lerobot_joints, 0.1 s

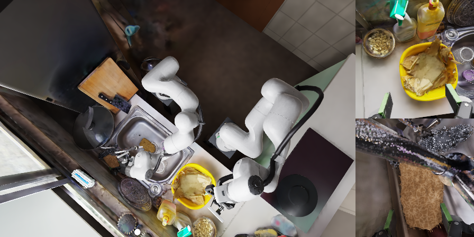R joints -96 -83 114 -109 27 150 141, 660 -200 48, 46 -68 -57, -70 12 -71, 73. L joints 6 -64 7 -161 2 127 10, 346 370 398, 49 0 -87, 3 -100 1, 87. Camera 263 57 1418, -12 -10 -99, -65 76 0
{"right_j1.pos": -96.1, "right_j2.pos": -82.7, "right_j3.pos": 114.2, "right_j4.pos": -108.7, "right_j5.pos": 26.9, "right_j6.pos": 150.2, "right_j7.pos": 140.9, "right_grip.pos": 84, "left_j1.pos": 6.0, "left_j2.pos": -63.7, "left_j3.pos": 6.8, "left_j4.pos": -161.3, "left_j5.pos": 1.5, "left_j6.pos": 126.9, "left_j7.pos": 9.6, "left_grip.pos": 99}

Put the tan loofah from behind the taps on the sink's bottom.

{"right_j1.pos": -96.7, "right_j2.pos": -82.5, "right_j3.pos": 114.4, "right_j4.pos": -108.1, "right_j5.pos": 25.8, "right_j6.pos": 150.2, "right_j7.pos": 141.6, "right_grip.pos": 83, "left_j1.pos": 6.0, "left_j2.pos": -63.7, "left_j3.pos": 6.8, "left_j4.pos": -161.3, "left_j5.pos": 1.5, "left_j6.pos": 126.9, "left_j7.pos": 9.6, "left_grip.pos": 99}
